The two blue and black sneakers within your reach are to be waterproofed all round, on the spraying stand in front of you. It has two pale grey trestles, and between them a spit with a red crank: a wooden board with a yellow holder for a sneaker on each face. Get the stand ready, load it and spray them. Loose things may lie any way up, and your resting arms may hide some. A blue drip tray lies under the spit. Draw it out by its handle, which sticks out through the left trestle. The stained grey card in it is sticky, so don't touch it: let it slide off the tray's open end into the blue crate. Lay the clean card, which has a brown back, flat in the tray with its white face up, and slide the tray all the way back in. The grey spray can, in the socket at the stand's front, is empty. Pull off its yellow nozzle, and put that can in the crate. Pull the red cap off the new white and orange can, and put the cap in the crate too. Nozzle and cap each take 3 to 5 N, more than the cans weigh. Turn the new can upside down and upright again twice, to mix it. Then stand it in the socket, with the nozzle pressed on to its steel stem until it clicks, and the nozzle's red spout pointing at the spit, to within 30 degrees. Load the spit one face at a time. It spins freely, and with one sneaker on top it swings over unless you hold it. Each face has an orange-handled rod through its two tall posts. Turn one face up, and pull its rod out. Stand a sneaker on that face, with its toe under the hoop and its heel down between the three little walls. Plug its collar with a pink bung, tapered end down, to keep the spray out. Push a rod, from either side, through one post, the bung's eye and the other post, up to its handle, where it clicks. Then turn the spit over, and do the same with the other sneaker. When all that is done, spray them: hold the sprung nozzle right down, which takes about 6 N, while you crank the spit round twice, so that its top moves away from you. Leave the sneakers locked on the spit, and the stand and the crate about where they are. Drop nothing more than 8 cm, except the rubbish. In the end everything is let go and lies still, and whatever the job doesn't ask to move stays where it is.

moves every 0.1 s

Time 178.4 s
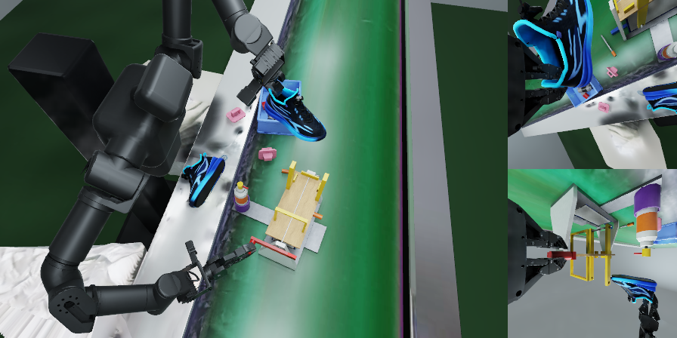C558 R490753334588500548499400500020e372698293 L513695456516589542431479569018e453595483

L538470468500528501490
L541473470501529502490e525513512
L544475472501531502490e531517512
L547481474500533503490
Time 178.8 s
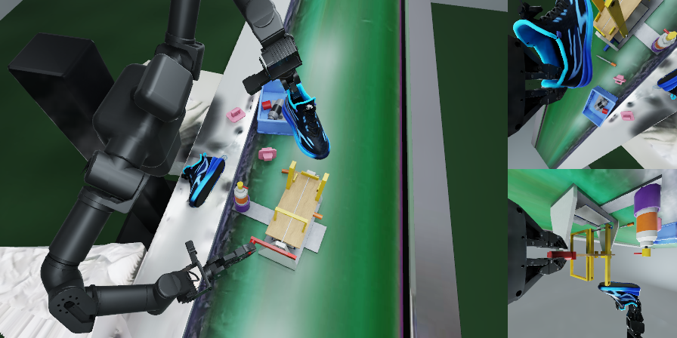C558 R490753334588500548499400500020e372698293 L530684443531589533470477592018e462600486

L550483477501534502490
L554487479501535502490
L555490481501536502490
L546497475501532502490e542527483
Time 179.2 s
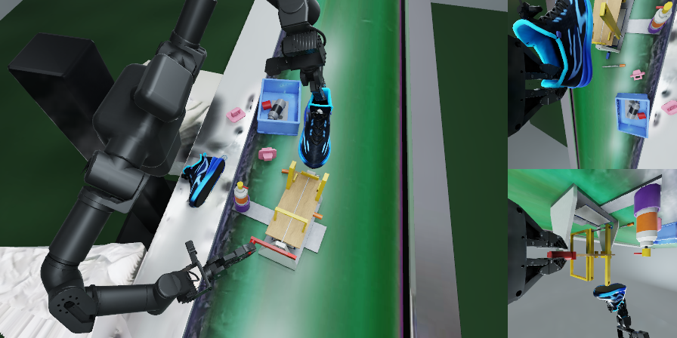C558 R490753334588500548499400500020e372698293 L551679433542590515521474594018e477608483

L535501467501528502490e538526474
L514508458501519502490
L499512458501509500490
L488514460502504499490
